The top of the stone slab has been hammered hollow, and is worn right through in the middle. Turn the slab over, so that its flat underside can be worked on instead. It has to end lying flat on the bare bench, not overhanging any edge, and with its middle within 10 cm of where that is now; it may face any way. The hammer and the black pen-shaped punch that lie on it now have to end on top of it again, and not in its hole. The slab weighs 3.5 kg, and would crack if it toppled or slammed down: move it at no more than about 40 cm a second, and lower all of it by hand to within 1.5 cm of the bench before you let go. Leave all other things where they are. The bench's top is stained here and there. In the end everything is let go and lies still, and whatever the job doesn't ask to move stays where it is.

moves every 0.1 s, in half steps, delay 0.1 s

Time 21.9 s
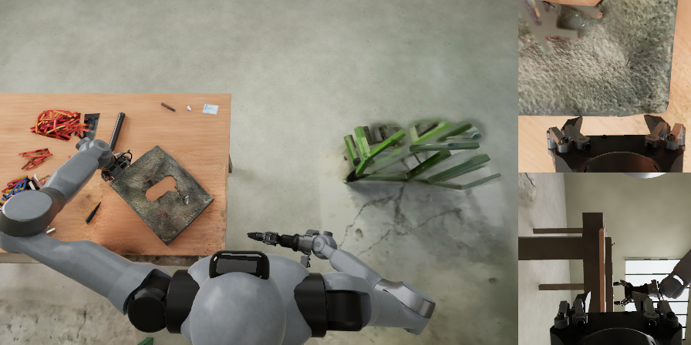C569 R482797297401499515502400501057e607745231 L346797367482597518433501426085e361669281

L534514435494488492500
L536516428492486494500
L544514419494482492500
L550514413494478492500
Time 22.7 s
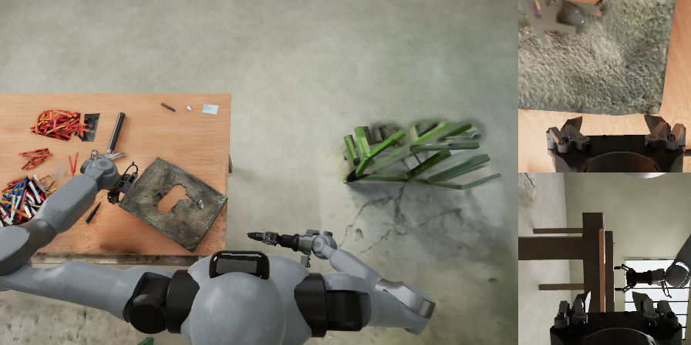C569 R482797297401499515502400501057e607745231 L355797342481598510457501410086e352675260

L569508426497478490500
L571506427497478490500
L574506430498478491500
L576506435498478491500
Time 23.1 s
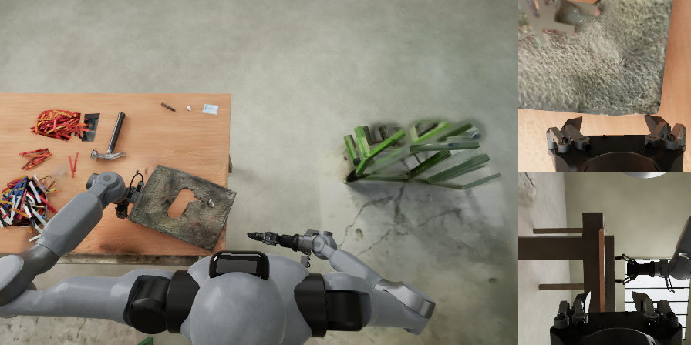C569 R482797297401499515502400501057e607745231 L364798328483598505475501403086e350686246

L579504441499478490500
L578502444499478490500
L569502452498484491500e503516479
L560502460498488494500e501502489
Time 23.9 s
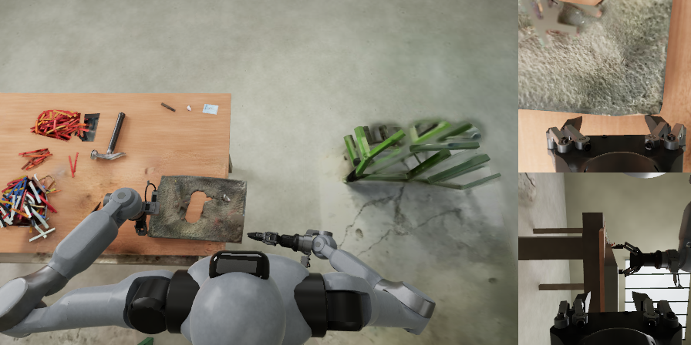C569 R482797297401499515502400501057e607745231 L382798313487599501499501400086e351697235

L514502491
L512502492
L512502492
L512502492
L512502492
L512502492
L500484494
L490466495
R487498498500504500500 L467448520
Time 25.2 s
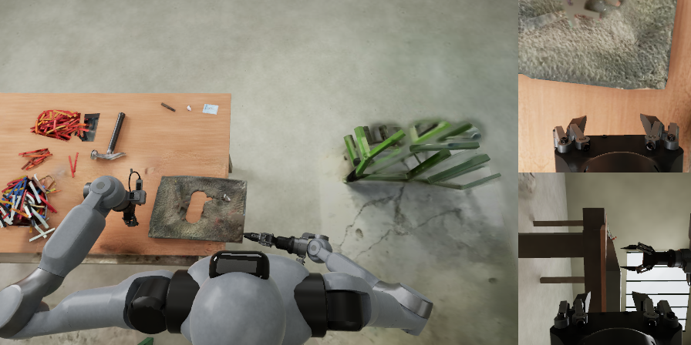C569 R476798297402499520501400501057e606746231 L375785319494600501509501400065e351697234

R451494507 L446468585505456488460
R462496508 L444468592505456488460
R471496506 L444470589504456486469
R480500504 L450474574504462489487
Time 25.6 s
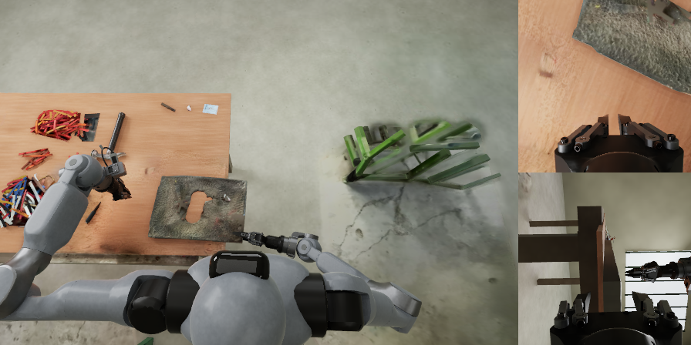C569 R468797298402499520502400501057e601751231 L366779337505600505541502409007e350688245

R484500503 L454480560502468493500
R490502501502500499460 L467490541500476494500
R497502500502500499460 L473492533502482496500
R499502498500500500460 L486496514500492497500
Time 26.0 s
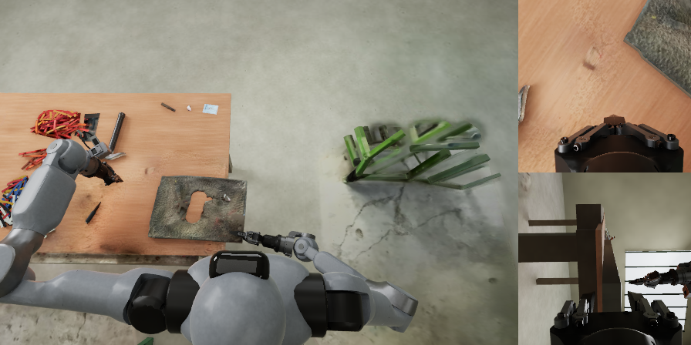C569 R465797299402498520502400501036e599753232 L359775348510599508559501419000e351680254

R499500498500500500473 L493498504
R499498498500500500479
R499500498500500500479
R499500498500500500479
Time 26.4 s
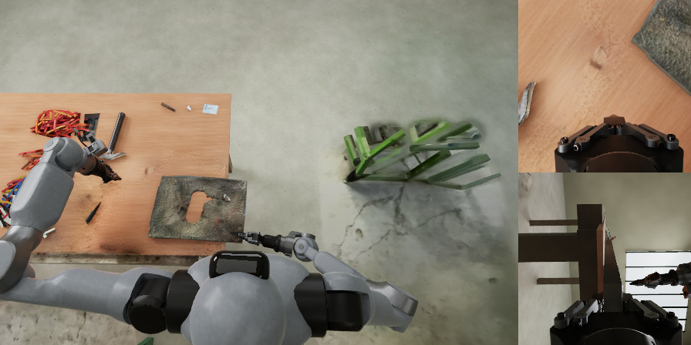C569 R465797299402499520501400501021e599753232 L358774350510599509561501420000e351679255

R496482501497500503490
R494466502495500504490
R494444505490500506490
R494422508482500510490
R492402515475500511490
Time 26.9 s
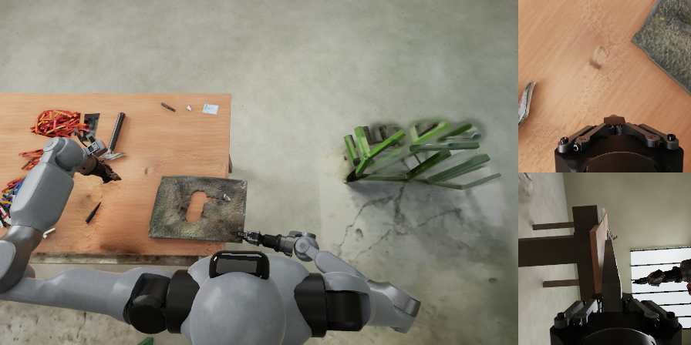C569 R465795299402502521500400509022e601751231 L358774350510599508560500420000e351679255

R491392521471500512490
R492388528471500512490
R493388532471502512490e525478529
R494388539472502510490e521480537
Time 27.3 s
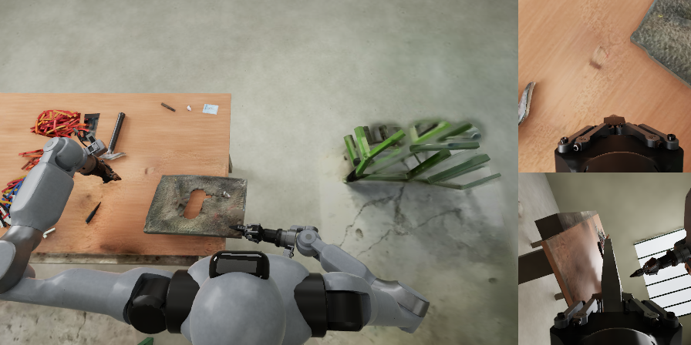C569 R466782303402505521502406534022e605747233 L358774350510599508560500420000e351679255

R493390538472500510490
R492394541472498513490
R493396545472500513490
R496400551471500512490
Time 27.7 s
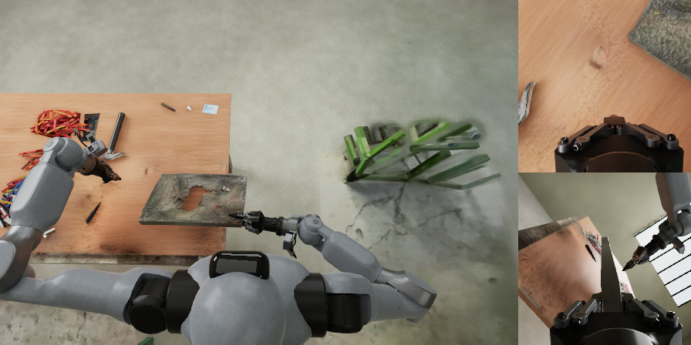C569 R466768310402509519504418557023e609744240 L358774350510599508560500420000e351679255

R497404555472500510490
R498410559472500510490
R498412562472502510490
R497416568472502510490
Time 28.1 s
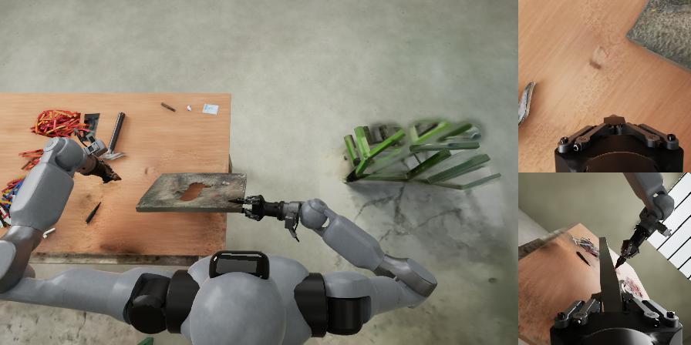C569 R467757320402512517506436577024e609742250 L358774350510599508560500420000e351679255

R500422571472502510490e474518550
R501428575472502510490e469522550
R502434577472502510490
R503442578474502509490
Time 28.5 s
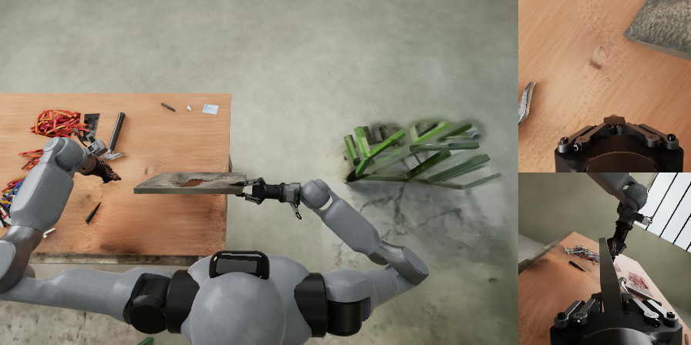C569 R467749332402513514507458590024e605745259 L358774350510599508560500420000e351679255

R503448578472500508490
R502454577472500508490
R504460576475502508490
R504468570477502507490e463510547
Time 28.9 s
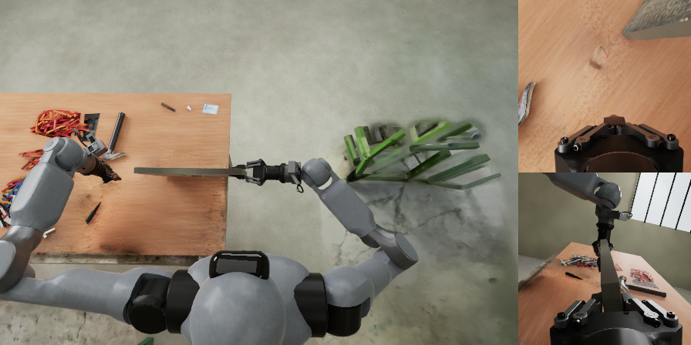C569 R468743346401514510507480598023e599746271 L358774350510599508560500420000e351679255

R504472567475502505490e462508545
R505478564475502505490
R506480560478500505490
R505482556478500505490
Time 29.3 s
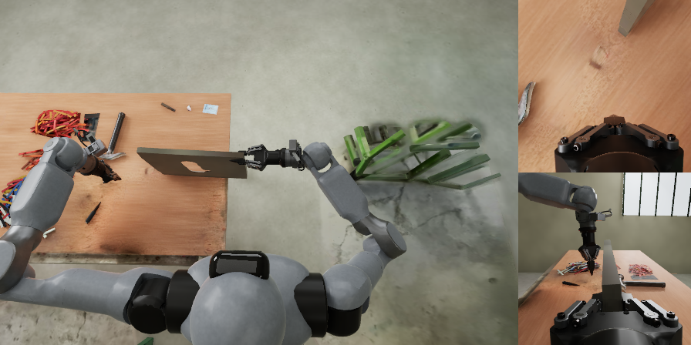C569 R469742358401514509509500600021e593746280 L358774350510599508560500420000e351679255

R500482547478498505490
R499484545480498507490
R498486544481498506490
R498488544480498504490
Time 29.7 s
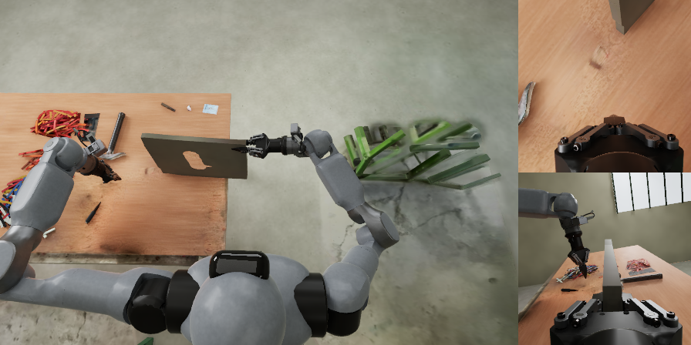C569 R470742369401514507509517598021e588745288 L358774350510599508560500420000e351679255

R498488544480498504490
R499492543480498507490
R499494543480496507490
R498496544478496505490
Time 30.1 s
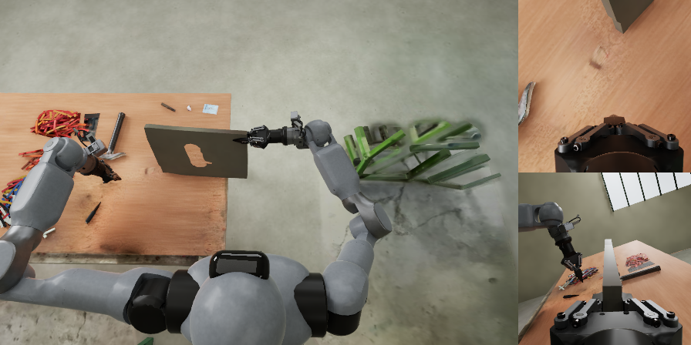C569 R471744378401514504509533594021e582742295 L358774350510599508560500420000e351679255

R496496542478498505490
R500500540477498507490
R498502538477498507490e475468539
R501502526477502507490e492478522
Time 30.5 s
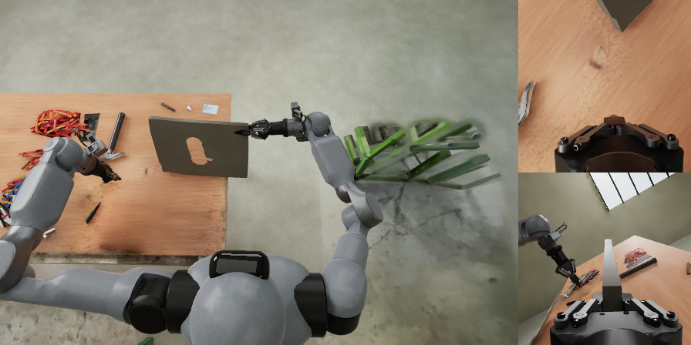C569 R472748388401513503509550586021e576739302 L358774350510599508560500420000e351679255

R503504513478506508490
R503506495478510508490
R504506481478512508490
R497506466481514511490e537530448
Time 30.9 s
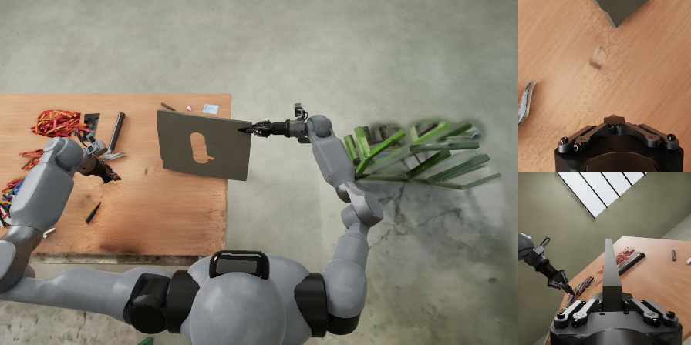C569 R475754392401513510515565574021e577740301 L358774350510599508560500420000e351679255

R491502458480514514490e539530444
R485500448480512514490
R479496447480512517490
R477494448481514521490
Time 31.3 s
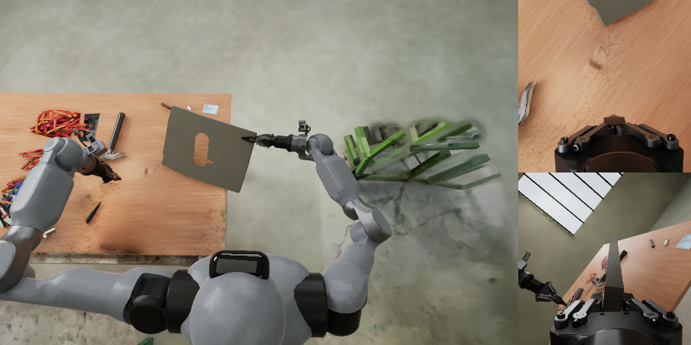C569 R478765387403513523524578558023e584747288 L358774350510599508560500420000e351679255

R478490453481516521490e523524441
R479492457481516524490e527512448
R477496457482514523490
R471504456480512522490
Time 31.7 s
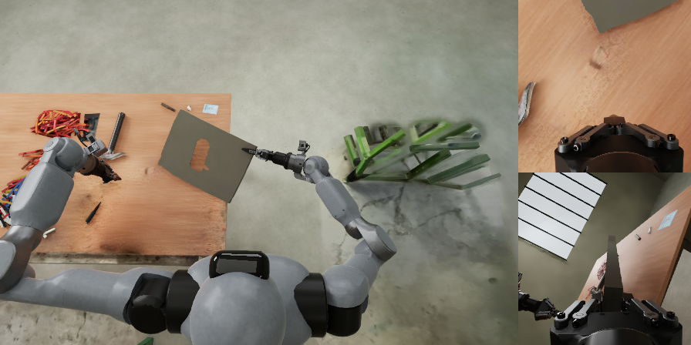C569 R478774379407510535524589539023e588753275 L358774350510599508560500420000e351679255

R471504459479512525490
R471508469479512528490e493518467
R474514475479512528490e491514474
R481518477479510525490
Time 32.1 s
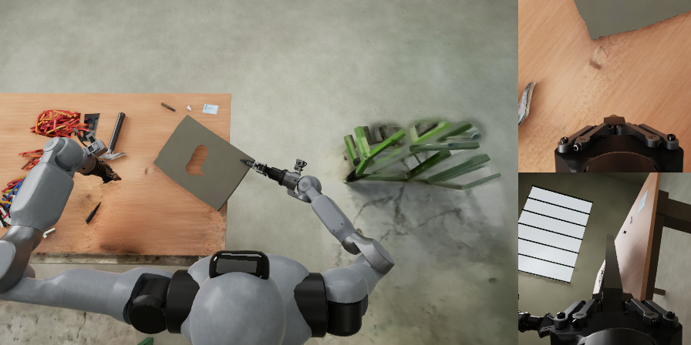C569 R475785372410507543516597518022e587759264 L358774350510599508560500420000e351679255

R483520480479508525490
R487514488486506520490
R492508494492504515490
R495500497496502511490e501498507
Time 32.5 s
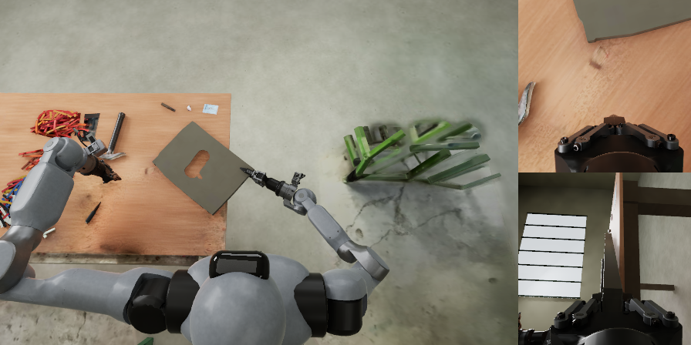C569 R474796367412504548506600502022e584762260 L358774350510599508560500420000e351679255

R496496498496502508490e508494512
R496496498
R496500498498500504490
hold
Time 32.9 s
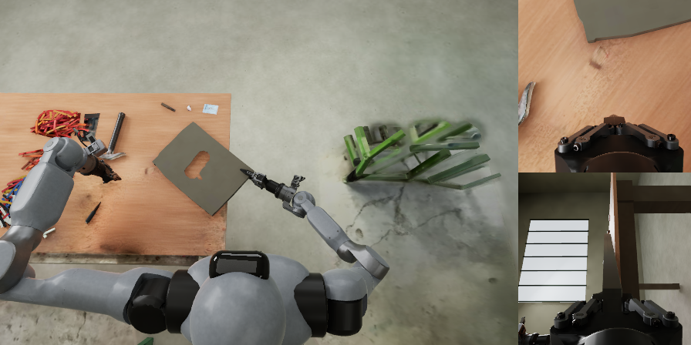C569 R474797367413502549501600499021e584761260 L358774350510599508560500420000e351679255

hold
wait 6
R497500500500500500535 L524502506
R497500500500500500535 L546502511
R508500494500500500530 L578502518
